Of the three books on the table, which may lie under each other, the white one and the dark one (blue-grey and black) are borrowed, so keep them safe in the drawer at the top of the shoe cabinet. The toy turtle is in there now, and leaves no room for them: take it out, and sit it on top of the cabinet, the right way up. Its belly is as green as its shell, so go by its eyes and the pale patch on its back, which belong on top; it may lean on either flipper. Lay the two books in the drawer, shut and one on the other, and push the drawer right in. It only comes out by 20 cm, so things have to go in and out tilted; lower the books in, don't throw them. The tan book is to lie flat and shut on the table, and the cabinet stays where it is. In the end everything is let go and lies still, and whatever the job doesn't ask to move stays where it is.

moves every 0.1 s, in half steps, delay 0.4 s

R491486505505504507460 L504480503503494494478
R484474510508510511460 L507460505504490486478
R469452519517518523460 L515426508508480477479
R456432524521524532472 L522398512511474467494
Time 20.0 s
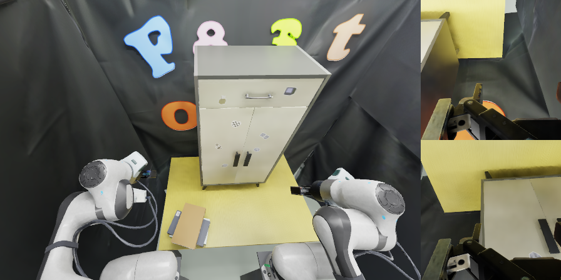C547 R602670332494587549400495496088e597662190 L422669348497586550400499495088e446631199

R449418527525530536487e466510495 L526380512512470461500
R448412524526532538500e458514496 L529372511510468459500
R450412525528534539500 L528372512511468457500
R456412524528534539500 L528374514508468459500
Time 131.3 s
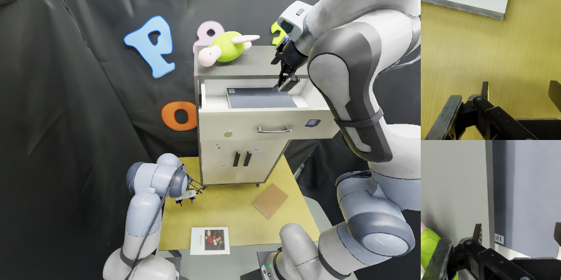C547 R555563383491578561503562421088e603606287 L460796361508593465403499475074e453634323

R494510418516502498500
R494522422514502498500e580518452
R497530431511504496500e570516454
R499534443509506495500 L500496500
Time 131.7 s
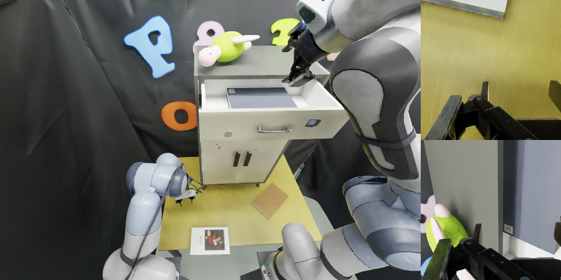C547 R556552372491567573503574433088e609606281 L459797362509593464403500474074e452635324

R500534464507506495500 L498496500
R498534471505506497500 L498496500
R497534477503506496500 L498496500
R499532480503506496500 L498496500
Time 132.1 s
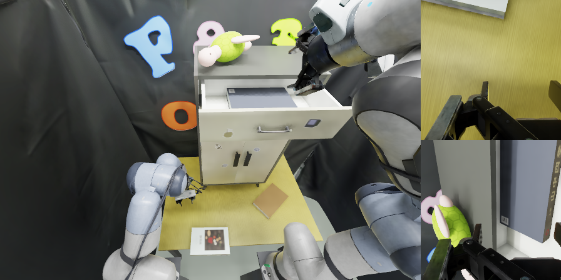C547 R556550361490563577503578437088e616607277 L460797362509593464403500474074e452636324

R499532480501506496500 L498496500
R501532480501506496500 L498496500
R501532480501506496500 L498496500
R503534480501508496500 L498496500
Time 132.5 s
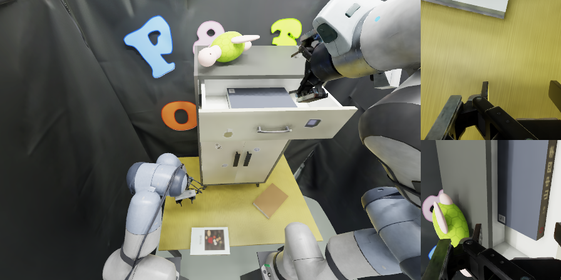C547 R555551356491560579504580440088e620608274 L460797362509593464403500474074e452636324

R505534483499508496500 L498496500
R504534486499508496500 L498496500
R505534493497508495500 L498496500
R505534497496508497500
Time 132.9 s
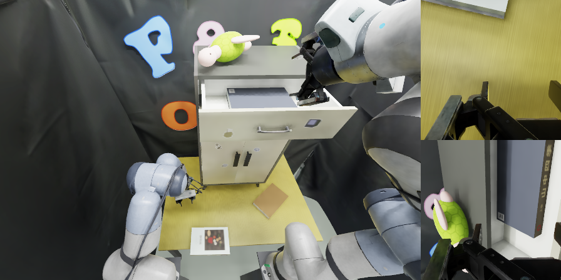C547 R555551353491559580504581441088e622609273 L460797362509593464403500474074e452636324

R506532499496508497500
R504532499496508497500 L498500498
R504532499497508495500 L497500495
R502530498499506496500 L497500495
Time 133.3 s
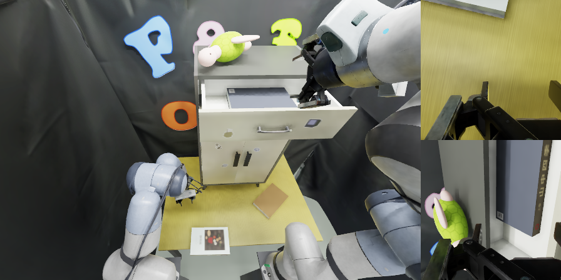C547 R555551351491558581504581442088e623609273 L460797362509593464403500474074e452636324

R500522498 L497500495
R498514498 L499500496
R498506498 L499500496
hold
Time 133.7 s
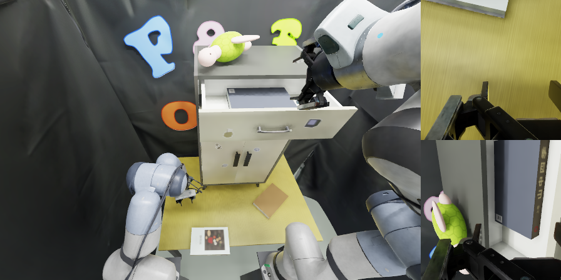C547 R555553352494559581503581441088e623609272 L460797362509593464403500474074e452636324

R498496502
R496496501
R494496501
R492496501
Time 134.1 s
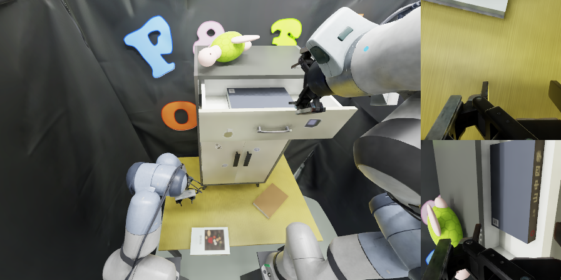C547 R556556351496559581503581441088e624610271 L459797362509593464403500474074e452636324

R494496501
R494498501
R494498501
R496500501
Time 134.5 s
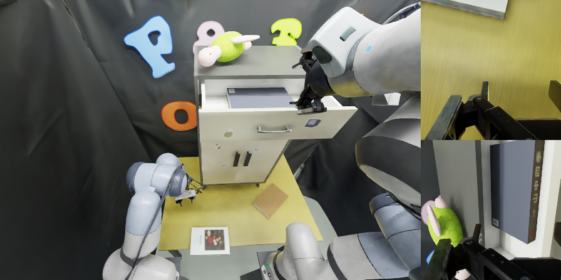C547 R556555351496559581503581441088e625610271 L459797361509593464403500474074e452636324

R496500501
R485512479498498500476
R474522460498498500476
R464538442498500500477
R460554431498502500492
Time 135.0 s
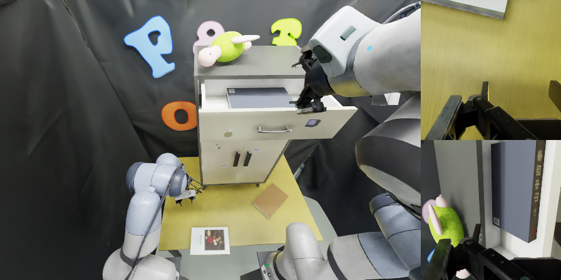C547 R556555351495558581503581442088e625610271 L459797361509593464403500475074e452635324

R463568427
R480556446
R487564453
R491572456
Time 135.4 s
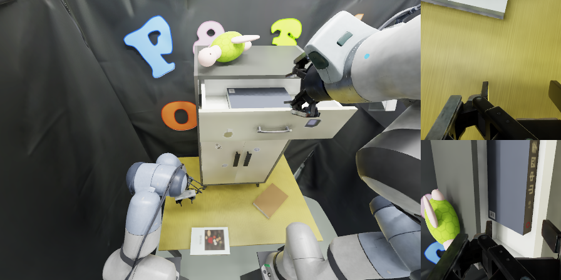C547 R550558345493559580504581441064e625610270 L459797361509593464403500475074e452635324

R487584453
R492570460e543522484
R491574466e543524484
R488578470504502501500
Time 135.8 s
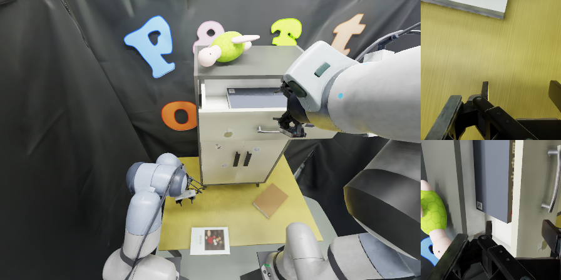C547 R544564338494559580504580441064e626610269 L459797361509593464403500475074e452635324

R484586471
R491572478
R491574482
R490578484
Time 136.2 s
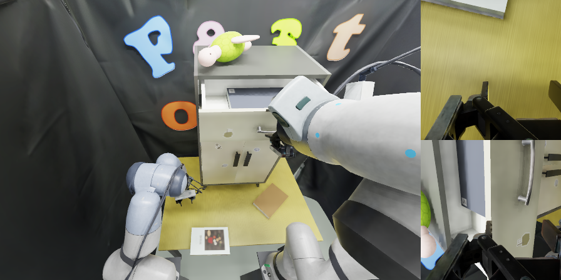C547 R540574332494561579504580440064e630612268 L459797361509593464403500474074e452635324

R486586484
R492570487
R492574487502500500500
R490578486e530520486
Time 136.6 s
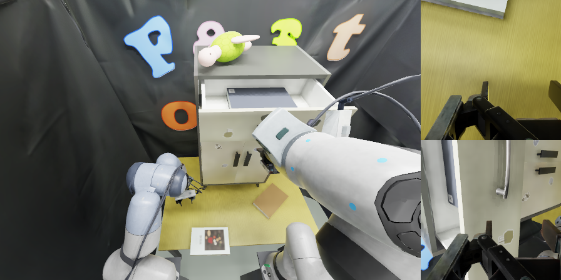C547 R536585329495560580504580440064e634614268 L459797361509593464403499474074e452635324

R486586486e530522486
R494568489
R495570491
R495574493504502501500
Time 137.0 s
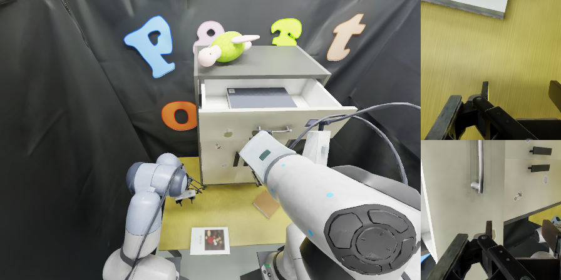C547 R532597327496560580504580440064e636616267 L459797361509593464403499474074e452635324

R491582493
R495566493
R495568493
R493570493502500500500
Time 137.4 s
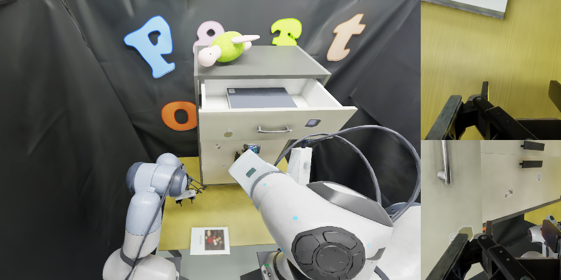C547 R528608326496560580505580440064e638617267 L459797361509593464403499474074e452635324

R491580493
R495562493e515512484
R495566493e513510482
R495568493502500500500
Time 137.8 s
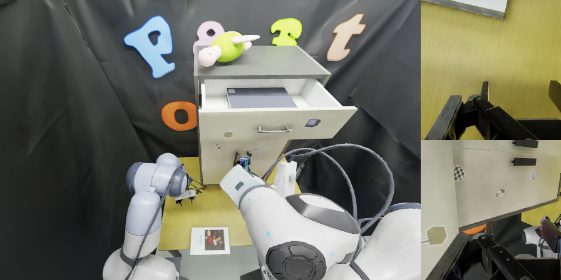C547 R525620325497560580505580440064e639618267 L459797361509593464403499474074e452635324

R493576495
R497560495
R495562495
R493566493504502501500
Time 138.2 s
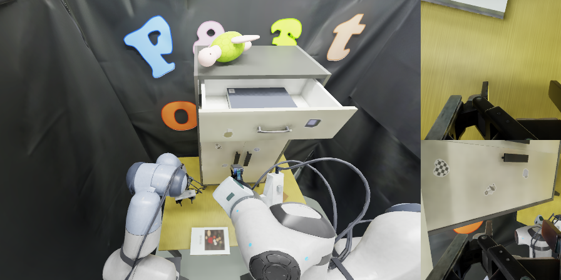C547 R521632324497560580506580440064e639618267 L459797361509593464403499474074e452635324

R487574492
R491558495
R487562494505502497500e485490481
R483564495505502497500e475484480
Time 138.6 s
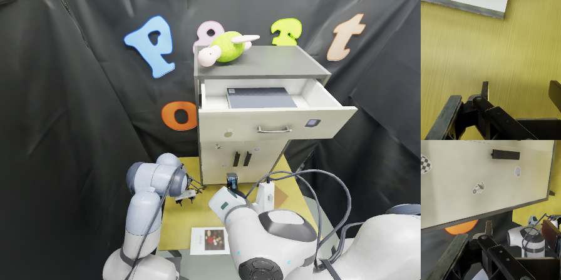C547 R519643323497561579507579439064e639618266 L459797361509593464403499474074e452635324

R479574495505504497500
R482560497505504497500
R481564495505504495500
R479566493507504497500
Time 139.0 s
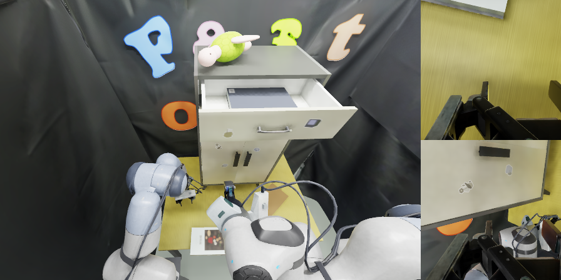C547 R517655321497561579507579439064e639618266 L459797361509593464403499474074e452635324

R475574490507504497500
R481558493507504497500
R479560493507502495500
R479562493509502495500
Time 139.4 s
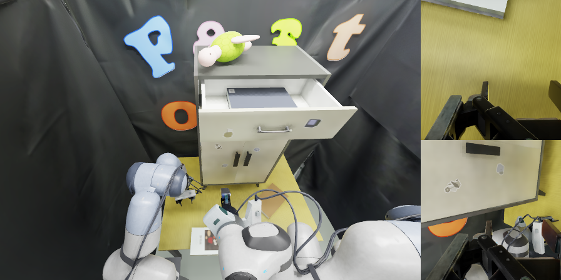C547 R515666320498561579507579439064e636616264 L459797361509593464403499474074e452635324

R475572490509502497500
R479556495510502498500
R479558495511502496500e436474482
R477560492513502496500
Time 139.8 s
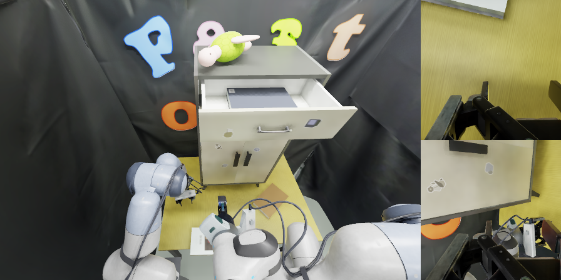C547 R513678317500561579507579439064e631613264 L459797361509593464403499474074e452635324

R473570490513500496500
R477556492510500498500
R475560490511500496500
R473562490512500498500
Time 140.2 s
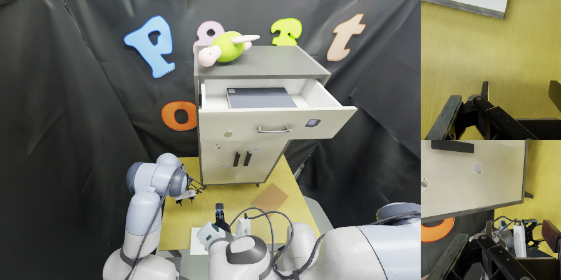C547 R512689314502561579507579439064e624609263 L459797361509593464403499474074e452635324

R472570486512500498500
R473554492512498498500
R471560489513498496500
R469562489515496496500
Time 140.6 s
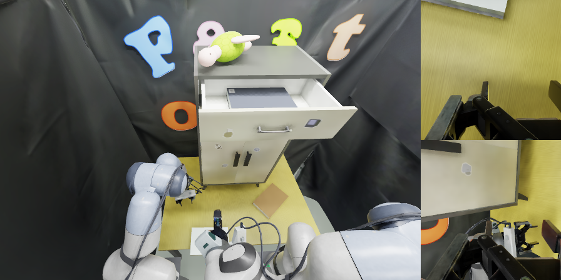C547 R511700311504560580507580440064e615606262 L459797361509593464403499474074e452635324

R466570483514496498500
R466554487512496498500
R464560484512498498500
R460564482512498498500
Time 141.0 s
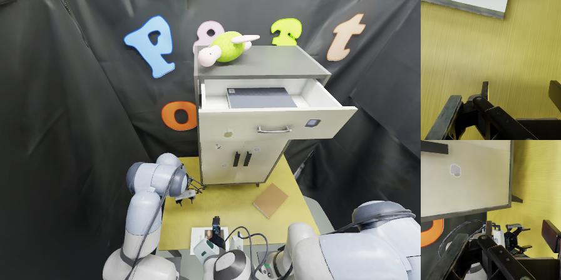C547 R510711307507558581506581441064e604604262 L459797361509593464403499474074e452635324

R461572478514498498500
R464558484512496498500
R464562482514496498500
R464564482516496498500
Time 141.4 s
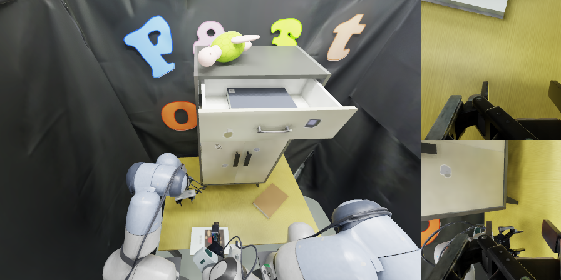C547 R510722304508556582506582443064e591603263 L459797361509593464403499474074e452635324

R465570478518496499500
R467556481516496498500
R467562479516496498500
R465566474516494498500
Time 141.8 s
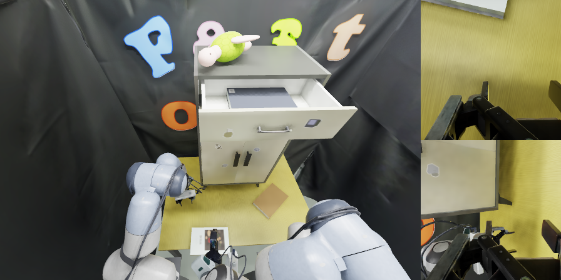C547 R508734299509554583506583445064e575605264 L459797361509593464403499474074e452635324

R464574472518494501500
R467560477518492501500
R467566477518492501500
R467572477518492501500
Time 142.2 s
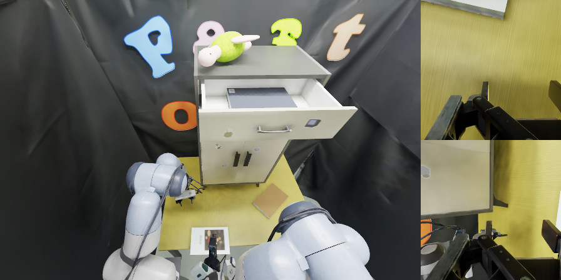C547 R508743296512552585506585447064e562609264 L459797361509593464403499474074e452635324

R465580474520492501500
R467564481518492501500e406578490
R468570483518492503500e407586486
R468574483520490503500
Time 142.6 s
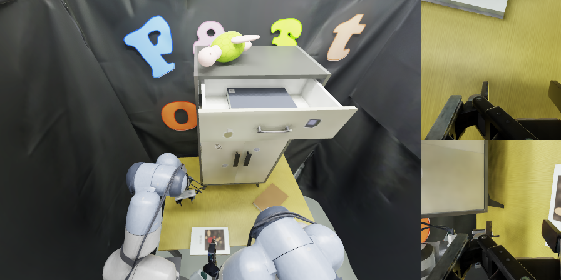C547 R507755292512548587506587451064e546618264 L459797361509593464403499474074e452635324

R469582479520490503500
R471566481518490503500
R471572481519488505500
R468576485521488505500
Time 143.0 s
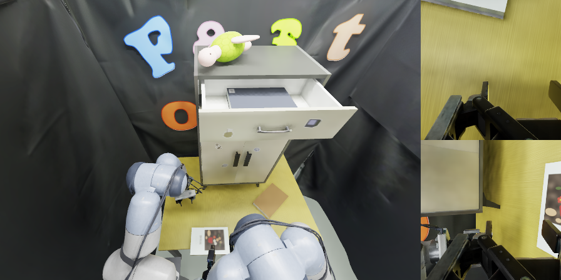C547 R507765289513544589506589455064e535626262 L459797361509593464403499474074e452635324

R468584485523488506500
R469568489519488505500
R469574489519486505500
R469578489521486507500
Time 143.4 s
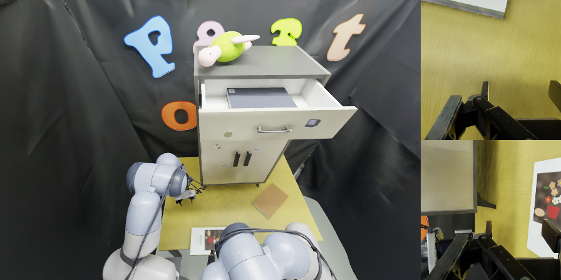C547 R506776285513540591506591459064e526638259 L459797361509593464403499474074e452635324

R469584489523486508500
R471568491521486507500
R471572491521484507500
R471570493521484509500
